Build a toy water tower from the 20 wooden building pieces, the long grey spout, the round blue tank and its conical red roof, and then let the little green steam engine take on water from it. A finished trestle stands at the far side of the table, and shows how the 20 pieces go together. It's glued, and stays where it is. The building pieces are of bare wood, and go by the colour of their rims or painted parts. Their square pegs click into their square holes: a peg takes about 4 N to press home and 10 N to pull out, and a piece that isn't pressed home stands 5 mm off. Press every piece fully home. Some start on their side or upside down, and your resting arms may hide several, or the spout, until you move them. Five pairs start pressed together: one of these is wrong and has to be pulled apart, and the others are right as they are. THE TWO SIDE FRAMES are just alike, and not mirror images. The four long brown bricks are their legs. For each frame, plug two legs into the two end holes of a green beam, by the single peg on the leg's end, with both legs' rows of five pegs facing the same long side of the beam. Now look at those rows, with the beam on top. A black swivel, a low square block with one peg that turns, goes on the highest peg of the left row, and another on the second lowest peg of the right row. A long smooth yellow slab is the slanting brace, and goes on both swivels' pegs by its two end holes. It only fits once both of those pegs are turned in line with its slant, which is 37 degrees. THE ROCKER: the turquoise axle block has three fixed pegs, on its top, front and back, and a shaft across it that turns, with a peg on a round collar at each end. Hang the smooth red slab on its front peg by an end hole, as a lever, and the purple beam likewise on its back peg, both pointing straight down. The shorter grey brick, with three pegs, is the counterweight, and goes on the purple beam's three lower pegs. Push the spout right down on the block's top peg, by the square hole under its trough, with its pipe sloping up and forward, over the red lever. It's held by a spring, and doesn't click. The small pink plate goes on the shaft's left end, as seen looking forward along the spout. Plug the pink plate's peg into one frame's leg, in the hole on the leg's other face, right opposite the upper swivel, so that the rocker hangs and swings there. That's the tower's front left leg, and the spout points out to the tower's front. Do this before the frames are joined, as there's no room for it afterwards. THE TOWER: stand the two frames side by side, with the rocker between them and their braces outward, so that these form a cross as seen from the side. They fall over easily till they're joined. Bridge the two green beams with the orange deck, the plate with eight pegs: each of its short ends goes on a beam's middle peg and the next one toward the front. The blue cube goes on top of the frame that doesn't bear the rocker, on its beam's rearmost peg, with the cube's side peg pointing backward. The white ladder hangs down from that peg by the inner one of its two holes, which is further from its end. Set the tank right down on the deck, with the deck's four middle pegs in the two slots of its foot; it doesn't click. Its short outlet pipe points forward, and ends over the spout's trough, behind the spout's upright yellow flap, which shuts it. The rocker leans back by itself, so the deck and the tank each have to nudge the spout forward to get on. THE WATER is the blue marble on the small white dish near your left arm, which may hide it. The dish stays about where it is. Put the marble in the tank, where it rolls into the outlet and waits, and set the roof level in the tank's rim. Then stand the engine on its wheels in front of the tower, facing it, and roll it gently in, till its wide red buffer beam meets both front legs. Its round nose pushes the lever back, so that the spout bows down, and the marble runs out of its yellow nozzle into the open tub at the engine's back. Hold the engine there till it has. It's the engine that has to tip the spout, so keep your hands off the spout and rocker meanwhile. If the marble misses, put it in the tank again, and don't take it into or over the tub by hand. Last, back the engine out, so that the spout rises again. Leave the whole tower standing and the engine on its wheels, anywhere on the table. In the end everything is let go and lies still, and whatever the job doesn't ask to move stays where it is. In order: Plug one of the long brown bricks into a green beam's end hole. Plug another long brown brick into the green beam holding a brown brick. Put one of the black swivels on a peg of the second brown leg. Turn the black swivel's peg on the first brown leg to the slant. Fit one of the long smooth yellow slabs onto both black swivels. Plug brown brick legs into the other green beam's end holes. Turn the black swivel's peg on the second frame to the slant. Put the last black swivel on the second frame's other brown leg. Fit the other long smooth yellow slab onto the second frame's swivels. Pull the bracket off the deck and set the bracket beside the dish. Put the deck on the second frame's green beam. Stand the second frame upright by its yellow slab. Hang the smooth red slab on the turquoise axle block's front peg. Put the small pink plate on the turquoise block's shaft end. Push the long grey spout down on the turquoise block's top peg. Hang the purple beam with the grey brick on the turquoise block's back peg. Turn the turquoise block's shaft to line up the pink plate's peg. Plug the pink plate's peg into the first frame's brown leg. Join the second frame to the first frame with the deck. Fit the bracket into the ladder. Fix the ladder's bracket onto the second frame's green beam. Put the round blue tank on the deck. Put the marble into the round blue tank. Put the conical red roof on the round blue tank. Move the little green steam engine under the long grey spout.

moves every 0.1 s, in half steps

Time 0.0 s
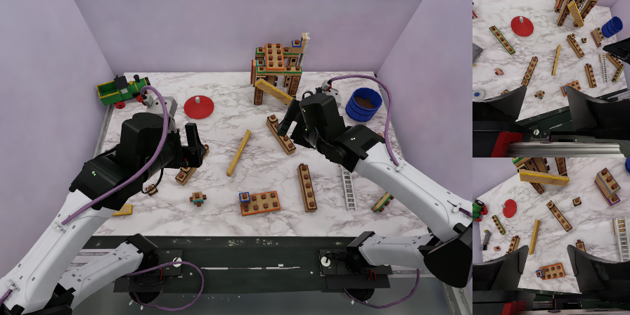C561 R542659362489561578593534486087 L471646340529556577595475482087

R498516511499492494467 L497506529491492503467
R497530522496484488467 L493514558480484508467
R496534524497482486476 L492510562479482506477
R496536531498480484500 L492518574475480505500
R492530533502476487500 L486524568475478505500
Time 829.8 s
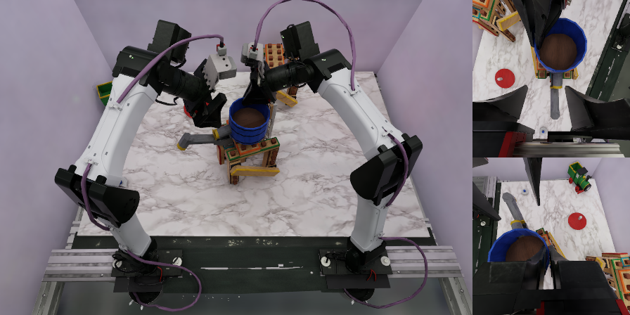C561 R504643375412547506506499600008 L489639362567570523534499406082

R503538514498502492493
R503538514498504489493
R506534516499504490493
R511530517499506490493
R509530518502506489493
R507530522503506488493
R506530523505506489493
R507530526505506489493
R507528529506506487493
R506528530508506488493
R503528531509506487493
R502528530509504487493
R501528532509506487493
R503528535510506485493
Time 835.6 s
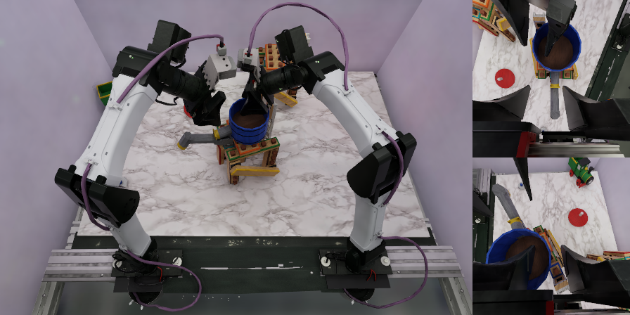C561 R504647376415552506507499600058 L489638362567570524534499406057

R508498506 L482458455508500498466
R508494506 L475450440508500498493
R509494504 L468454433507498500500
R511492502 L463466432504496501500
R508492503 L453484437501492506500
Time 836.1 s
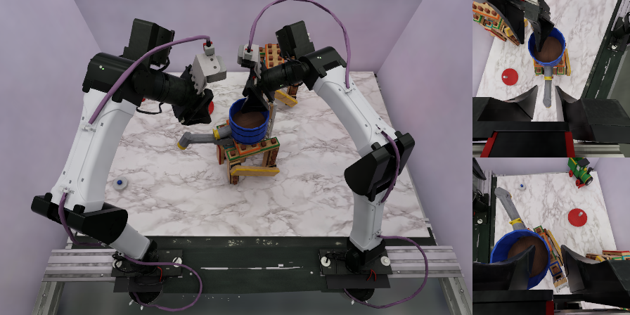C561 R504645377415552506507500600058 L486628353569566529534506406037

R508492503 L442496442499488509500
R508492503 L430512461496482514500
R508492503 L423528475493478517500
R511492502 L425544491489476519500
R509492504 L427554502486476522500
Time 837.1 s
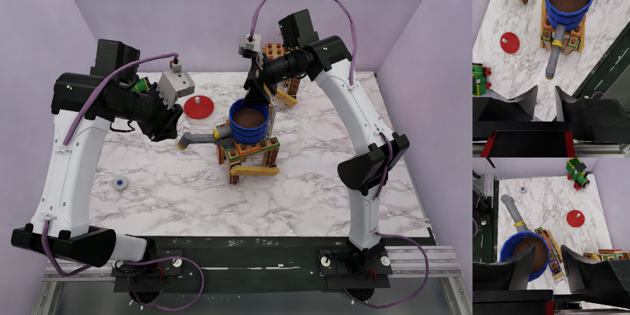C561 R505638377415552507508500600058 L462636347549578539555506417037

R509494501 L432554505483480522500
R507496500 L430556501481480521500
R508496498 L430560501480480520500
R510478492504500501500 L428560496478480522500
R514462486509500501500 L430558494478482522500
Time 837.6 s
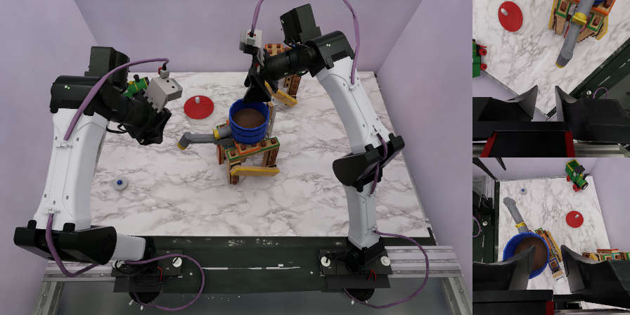C561 R505636377415552507508500600058 L450644348536585538565506424037

R519440474514500504500 L432558491477482521500
R524414463521500509500 L431558488477482521500
R525418466522500507500 L447546489480486516500
R530404458525502509500 L451544487480488516500
R532404456525502509500 L452540485479490513500
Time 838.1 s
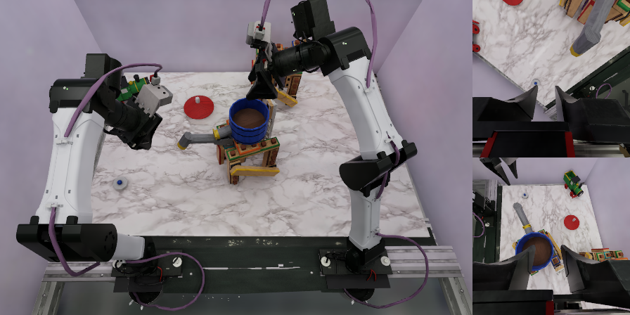C561 R508625372413548510508493599058 L441650346526590534571506430037

R531416461523504508500 L451542484479490513500
R535416461523508508500 L450544481477488513500
R544420459522512507500 L454544479477490513500
R549418458523516508500 L453544476477488513500
R540434476520516506500 L463536480481492511500
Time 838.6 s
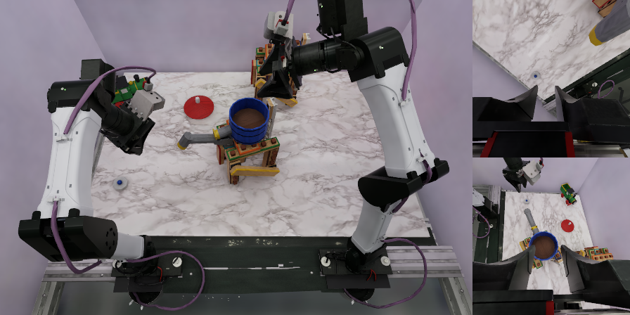C561 R514612362411542516510484598058 L434655344518594529576505435037

R550466490512528501500 L454538475478490512500
R560498507501540496500 L448542470477488513500
R572538519489550491500 L439550462471484514500
R578546523488556492500 L435554457468484515500
R578548523492558494500 L437550458468486515500
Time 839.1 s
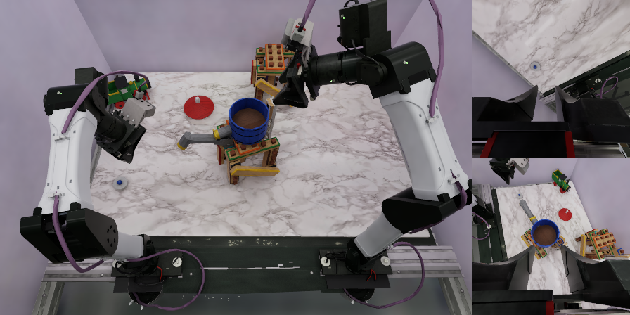C561 R523615360416547528526488596058 L426660341511597523581504441037

R577550522493558496500 L438550456468486515500
R557530523499546497500 L454540465472490513500
R555530522501544498500 L454542467472492510500
R558538522501546498500 L452546471472492510500
R557542516499542497500 L456544473473492508500
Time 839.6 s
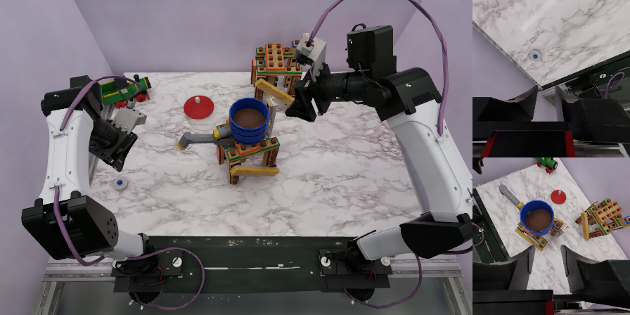C561 R535627359429555544550496587058 L417667336504599511585503448037

R562544512499544497500 L457550481476492508500
R562542512502546497500 L458550494480494508500
R561544509502542497500 L460550500481494507500
R563550506502544497500 L463552509484496506500
R565552507504546498500 L466552518487498506500
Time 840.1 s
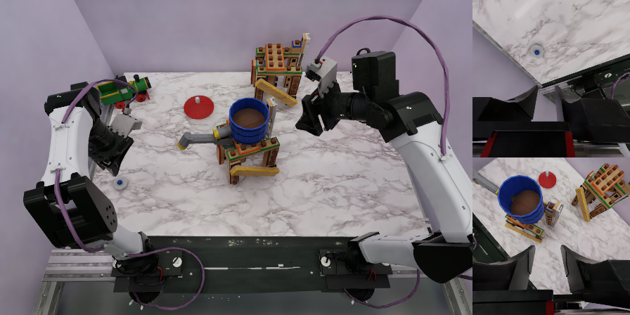C561 R544638357441560553566499575058 L412674337501600502587500451037

R563554506502544497500 L471550519489500505500
R564556504504546498500 L474552521491500503500
R564556504504546498500 L476554522492500504500
R567562501504546498500 L477554523493500503500
R566562498504546498500 L478556522493500503500
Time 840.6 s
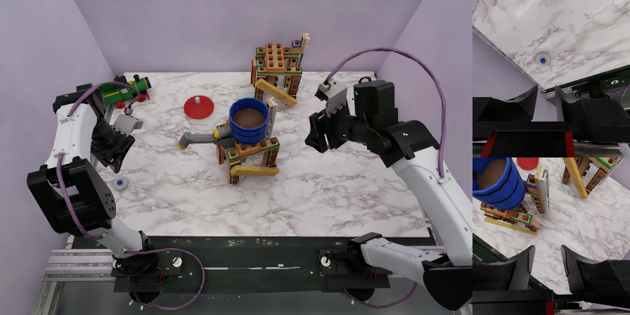C561 R555652352455565561581501559058 L409682343500600502587501452037

R566562498506546499500 L478556519493500503500
R563560499506544499500 L480556516492500502500
R552542505508536498500 L482546509492500502500
R545534508510532499500 L483542501492500502500
R541530508511530498500 L486538493492500502500
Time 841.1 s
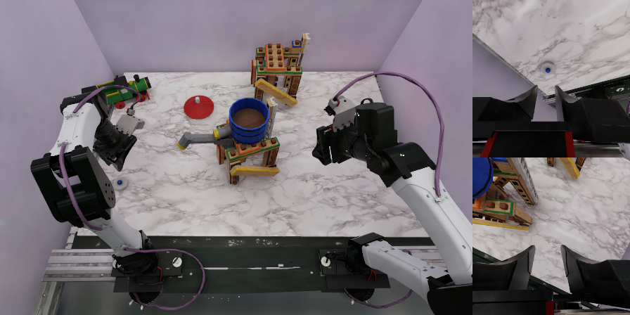C561 R562662349466567566590502544058 L407689347500600502588501452037

R540534505509528497500 L487538487492500502500
R537530505509526497500 L487536487492500502500
R533522508509524497500 L489534488492500502500
R531518508508522498500 L489530488492500502500
R528516509508520498500 L490528486492500502500
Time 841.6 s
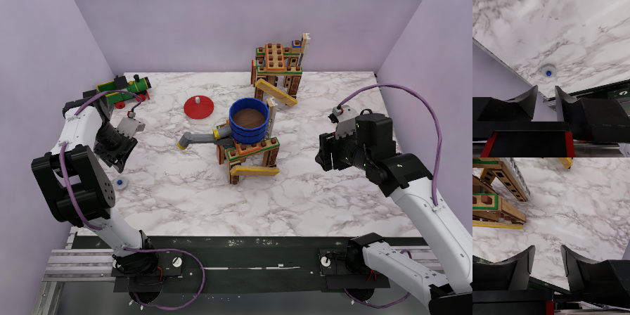C561 R566667347472567568593502536058 L406692348500600503588502452037

R528516509508518498500 L490528486490500501500
R528518509508518496500 L489528483490500501500
R529518507508518496500 L488526485490500501500
R525514509508516496500 L492524483490500501500
R521510509509514497500 L492520483490500501500
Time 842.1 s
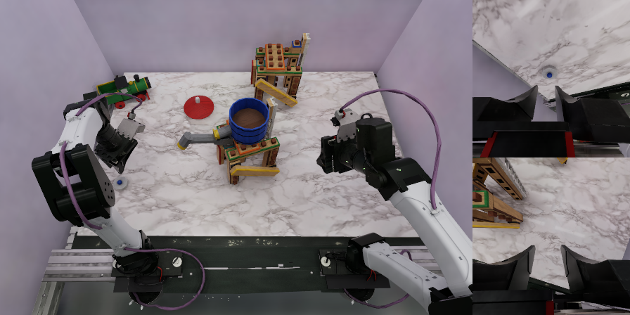C561 R568670346475568569595502533058 L406694348499600503588502452037

R518506512509512497500 L494520484490500501500
R517504511509512497500 L494518484490500501500
R517504511509510497500 L494518484490500501500
R517504511508510496500 L494516484490500501500
R515502510507508497500 L494510487492500502500
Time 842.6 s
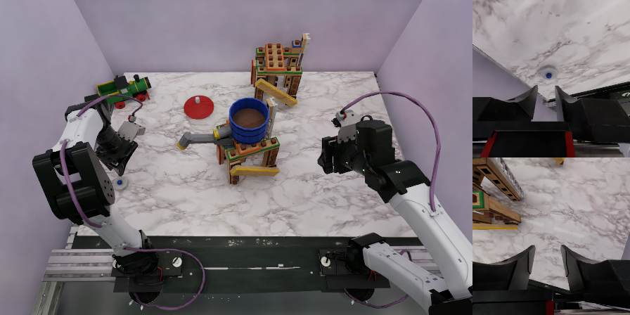C561 R568670347477567571595500531058 L405696347500600500588500452037

R511500509506506499500 L497502493
R506498506 L499498494
L501498496
hold
hold
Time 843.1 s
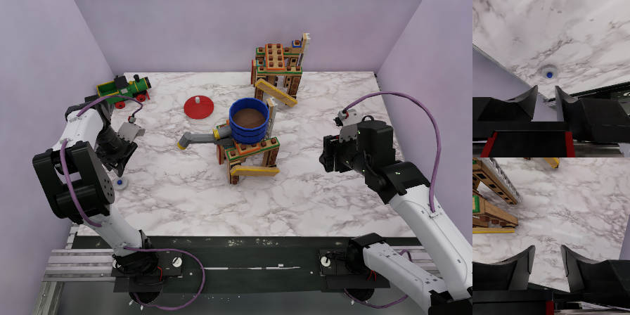C561 R570670348480565573596499528058 L405696346498600499588501452037

hold
L502516494500496500500
L502530489500490500500
L502530489500490500500
L499530497504488501500
L496526507506490502500
L497530505506490502500
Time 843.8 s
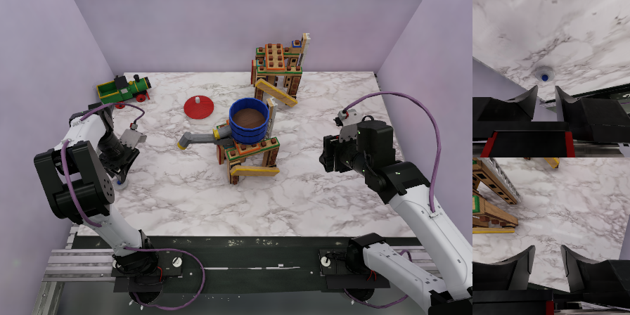C561 R570670348480565573596499528058 L405702342500600496589498454037

L497522505506490502500
L496520507506492502500
L494518508506494502500
L494520508506494502500
L496522507504494501500
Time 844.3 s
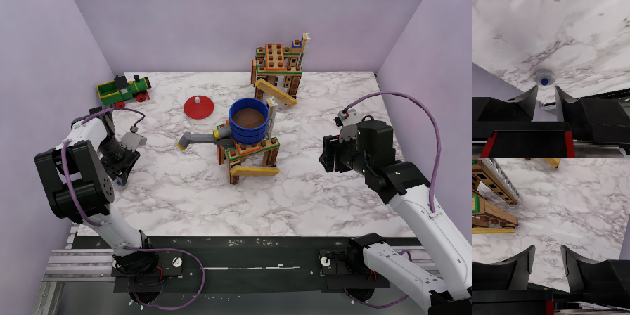C561 R570670348480565573596499528058 L405705342499600496589499455037

L497522505504496501500
L496516507504496501500
L497510508504496501500
L497506508504496501500
L497504508504496501500
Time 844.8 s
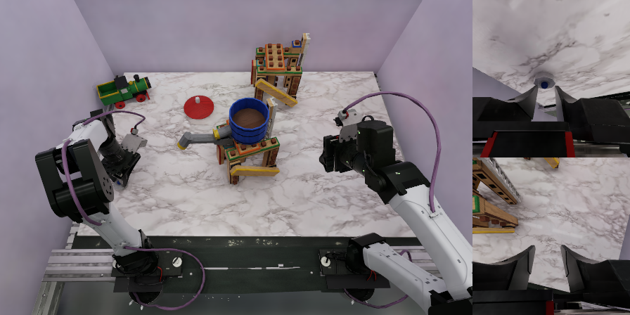C561 R570670348480565573596499528058 L405707342499600496590499455037

L498504506
L498504506
L499504504
L501502506
hold
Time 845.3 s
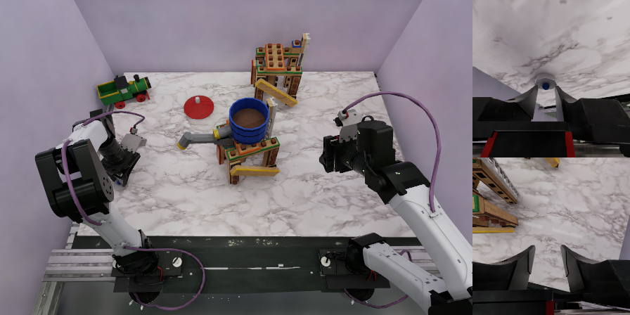C561 R570670348480565573596499528058 L404707342499600498590500456037

hold
L502500501501500498463
L502498501501500498463
L502500501501500498478
L502500501500500500487
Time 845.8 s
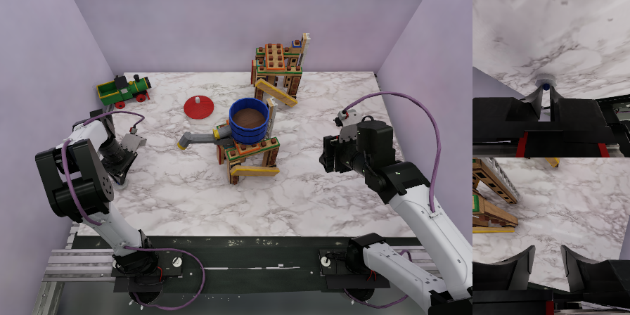C561 R570670348480565573596499528058 L404708342499600498590500457014

L502498501500500500487
L502498501500500500487
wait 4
L508486517504502501490
L516472534507504500490
L524454554512506501490
L530440570516508501490
L542428574517510499490
L550424569517510497490
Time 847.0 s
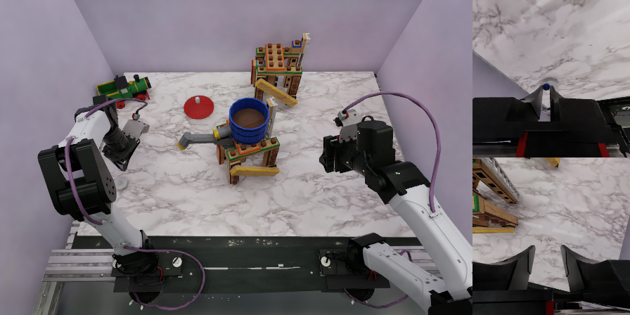C561 R570670348480565573596499528058 L408699354498600508589506454014

L562412570518512495490
L571404571521512494490
L580396568521514494490
L587394560522514493490
L590392548520514492490
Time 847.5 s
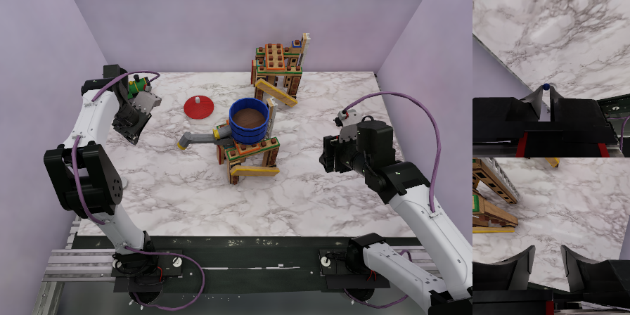C561 R570670348480565573596499528058 L421681369501597523584512448014

L593392538519514489490
L597390528519514489490
L599388520519514489490
L606392510519514486490
L608394504517516485490
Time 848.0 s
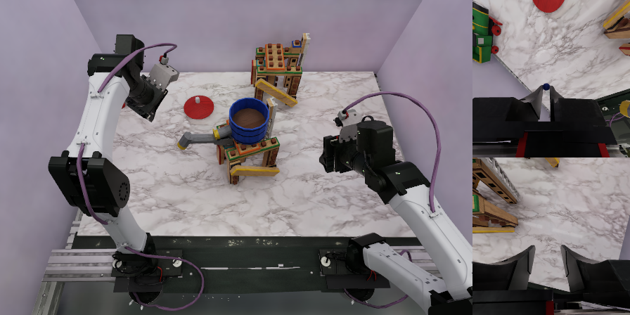C561 R570670348480565573596499528058 L439659376510592538579515441014

L614404499517516482490
L618408496517518482490
L611426492514518483490
L602438491512516482490
L592448492509514482490
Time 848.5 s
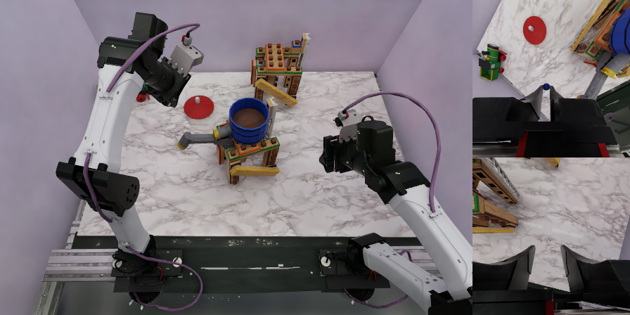C561 R570670348480565573596499528058 L460644375524586545573515434014

L563464496506510487490
L567464497508510488490
L572464493509512487490
L589456489511516483490
L572460493510512485490
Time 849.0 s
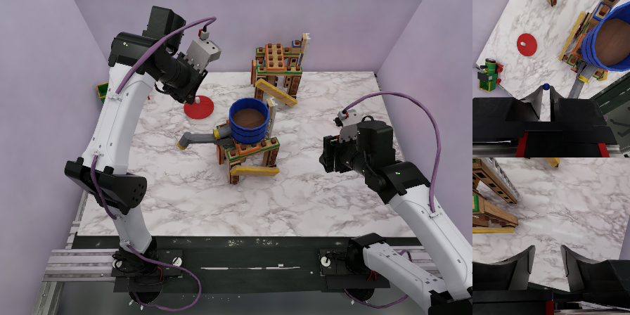C561 R570670348480565573596499528058 L473638374533582546569512429014

L572458490510512485490
L574458487510512485490
L582456482510516485490
L591452474509518482490
L588450472511518481490
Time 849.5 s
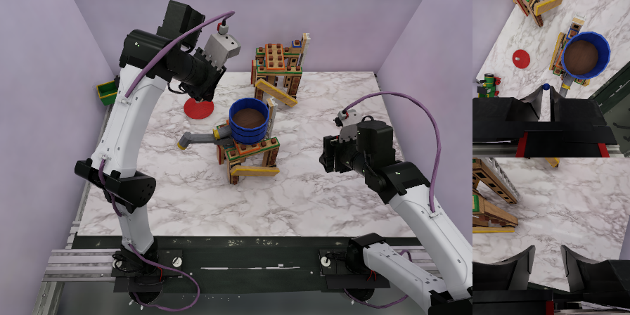C561 R570670348480565573596499528058 L487632371544577546563510423014

L588452469509516479490
L589458463506518480490
L593462461505518482490
L594468459502520482490
L568476470502514487490
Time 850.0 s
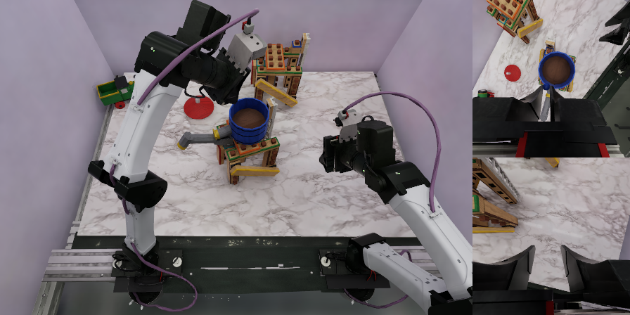C561 R570670348480565573596499528058 L501626364555572542556506417014

L550504485496508492490
L531526497491504499490
L529538503492504502490
L532536507492504502490
L533526508496504499490
